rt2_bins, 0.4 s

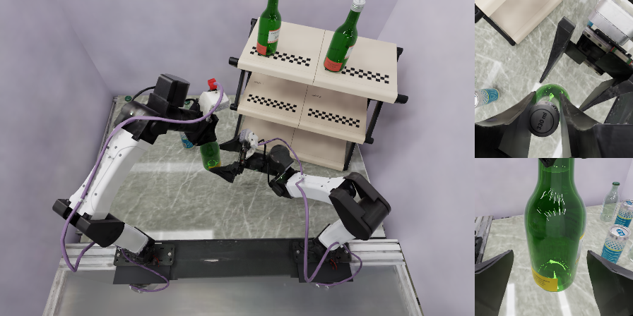R 252 55 240, 22 96 15, 98 -22 -2, 85. L 271 66 344, 36 -69 -62, -89 -45 -3, 28. Camera -173 13 949, 51 -3 -86, -2 -100 2

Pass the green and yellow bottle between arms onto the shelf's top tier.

0 132 147 132 128 129 128 13 128 128 133 128 127 128 255
